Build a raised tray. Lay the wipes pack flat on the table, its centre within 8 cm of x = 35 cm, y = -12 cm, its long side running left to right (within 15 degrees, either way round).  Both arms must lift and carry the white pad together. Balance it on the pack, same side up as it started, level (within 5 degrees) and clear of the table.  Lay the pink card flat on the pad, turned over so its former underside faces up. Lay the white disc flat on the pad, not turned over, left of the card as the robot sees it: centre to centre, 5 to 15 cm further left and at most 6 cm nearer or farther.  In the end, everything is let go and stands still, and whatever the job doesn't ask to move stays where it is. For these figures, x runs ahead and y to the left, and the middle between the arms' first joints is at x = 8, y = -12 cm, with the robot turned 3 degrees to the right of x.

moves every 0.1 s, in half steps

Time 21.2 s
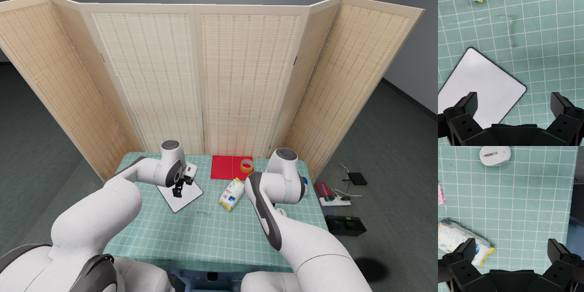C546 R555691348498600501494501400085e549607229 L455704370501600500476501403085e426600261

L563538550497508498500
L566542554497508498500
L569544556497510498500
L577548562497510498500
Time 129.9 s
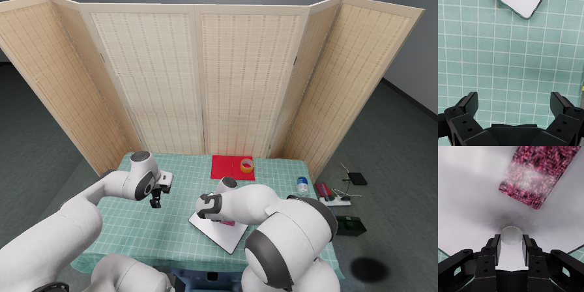C546 R491745351474596494524500403026e541602283 L427707357500600500498500400084e410605245

R485514493
R488514493
R489516491
R490518489
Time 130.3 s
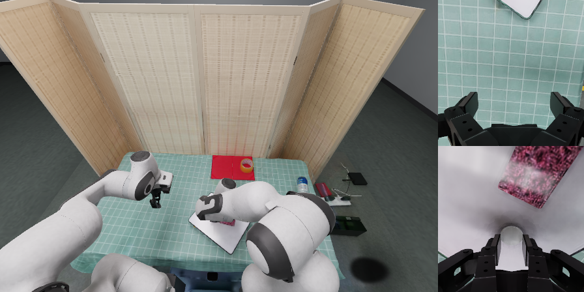C546 R490747351474596494524500403026e542603286 L427707357500600500498500400084e410605245

R493512489
R495508490
R498504492
R500502493
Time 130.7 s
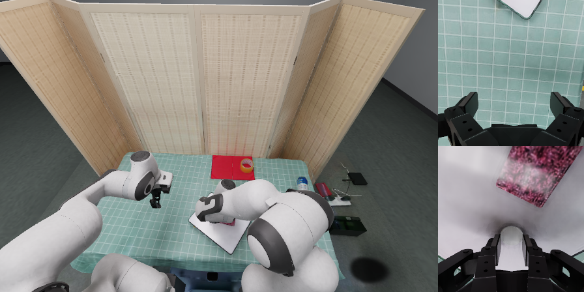C546 R489749350473596493524500403026e543603288 L427707357500600500498500400084e410605245

R500500493
R500500493
R501500494
R503500495
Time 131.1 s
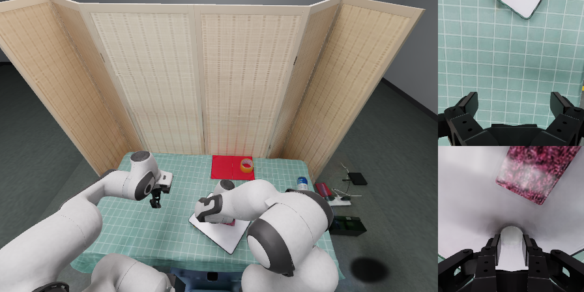C546 R488749350474596494524500403026e542603288 L427707357500600500498500400084e410605245

R505500496
R507500497
R505498499
R505498499
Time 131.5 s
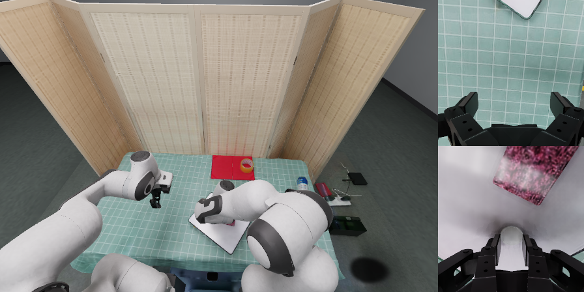C546 R488749349474596494524500403026e542603288 L427707357500600500498500400084e410605245

R504496500
R504496500
R502498501
R502498501
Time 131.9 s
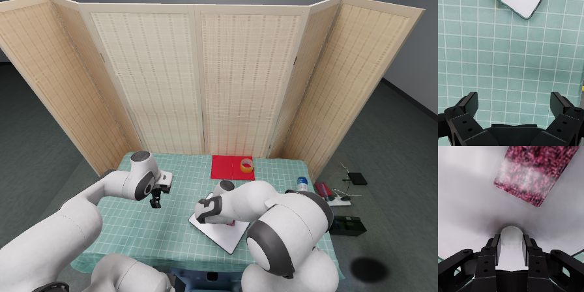C546 R489749349475597494524500403026e542603288 L427707357500600500498500400084e410605245

hold
hold
hold
R499500497497500501514
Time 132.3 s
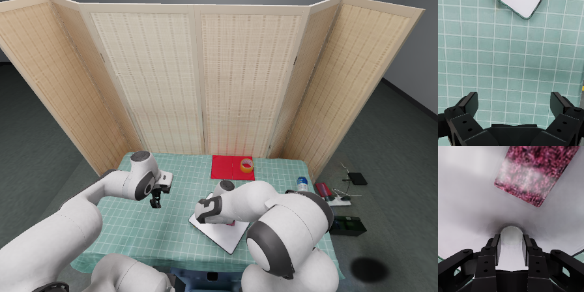C546 R489749350475597494524501403026e542603287 L427707357500600500498500400084e410605245

R499500497497500501510
R499500497497500501522
R499500497497500501513
R501482498499500495509
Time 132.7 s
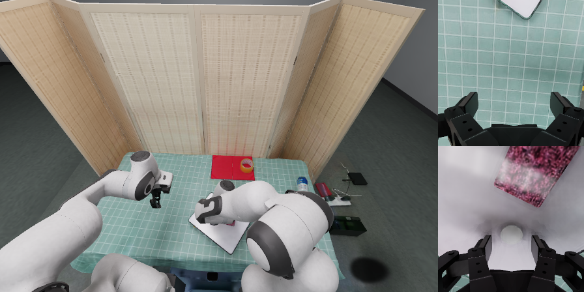C546 R489749349475597494524500403048e542603286 L427707357500600500498500400084e410605245

R501466498502500489500
R507424504504500486507
R511386509506500483507
R525358517508500479513
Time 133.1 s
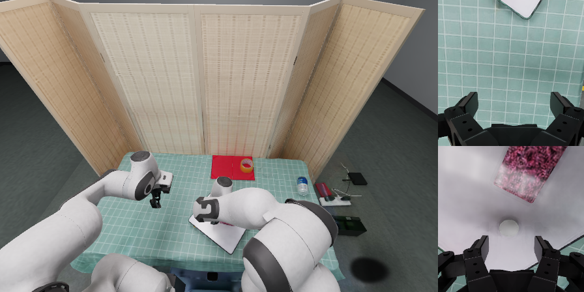C546 R490741349481598493524498403056e538601276 L427707357500600500498500400084e410605245

R534344521510500480509
R549344523510500480515
R561352523510502480509
R570376523507500481514
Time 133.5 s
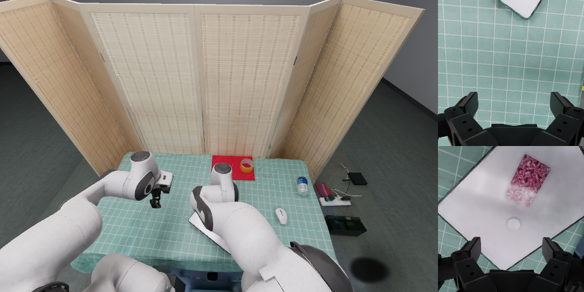C546 R497719353491600498523500403074e532602254 L427707357500600500498500400084e410605245

R573396525507500481508
R561430523503500483509
R547454519501498487500e496504488
R528478512498498492500
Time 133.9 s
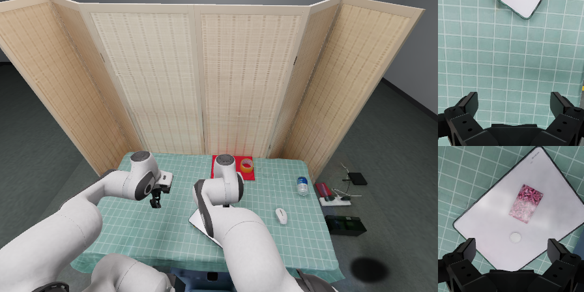C546 R506707356499600501523501403085e530604245 L427707357500600500498500400084e410605245

R514490508
R503496507
R500498504
R497498505
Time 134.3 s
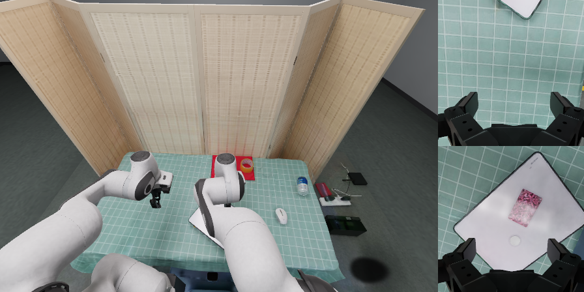C546 R508707356500600501523501403085e530604245 L427707357500600500498500400084e410605245

R497498505
R497498505
R499500506
R499502506
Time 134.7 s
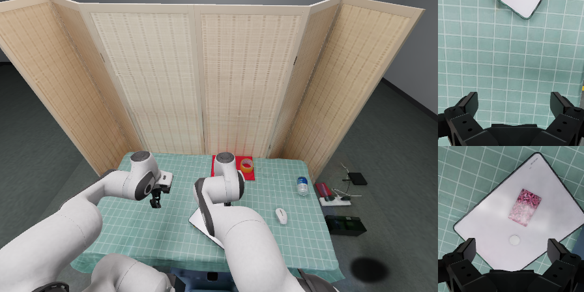C546 R507706356501600500524500403085e530604245 L427707357500600500498500400084e410605245

R500504504
R499504502
hold
hold
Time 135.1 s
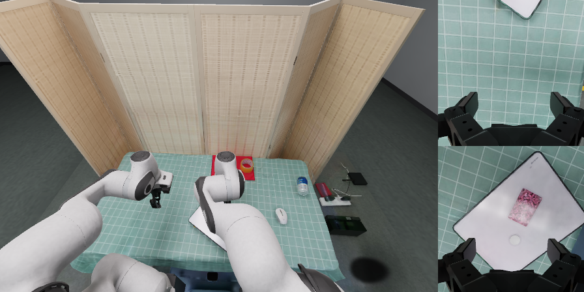C546 R507707357500600499524499403085e530603247 L427707357500600500498500400084e410605245

hold
hold
hold
hold
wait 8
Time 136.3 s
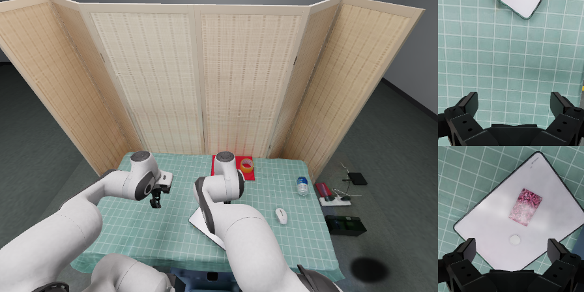C546 R507706357500600500524500403085e530603247 L427707357500600500498500400084e410605245

hold
hold
hold
hold
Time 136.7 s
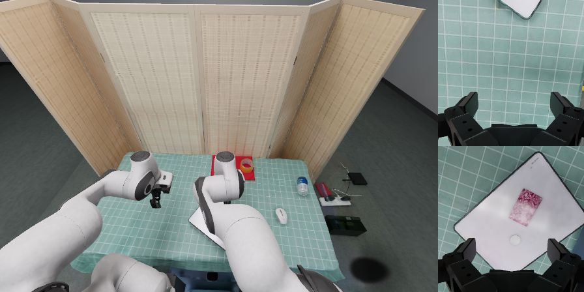C546 R507706357500600500524500403085e530603246 L427707357500600500498500400084e410605245

done
